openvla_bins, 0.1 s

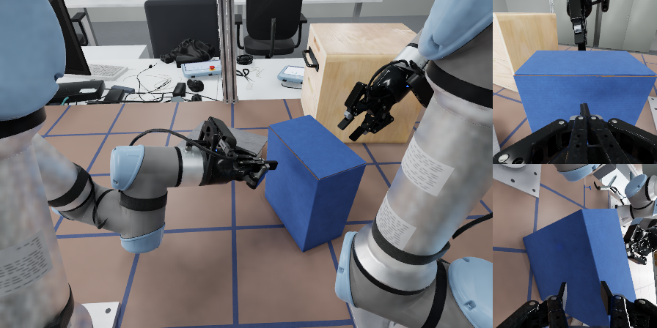R 242 -78 681, -65 73 21, -71 -48 -51, 48. L 57 3 646, 86 -1 50, 41 59 -70, 0. Camera 644, -1 -76 -65

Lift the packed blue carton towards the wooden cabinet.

129 129 129 112 140 133 24 128 128 128 128 128 128 0
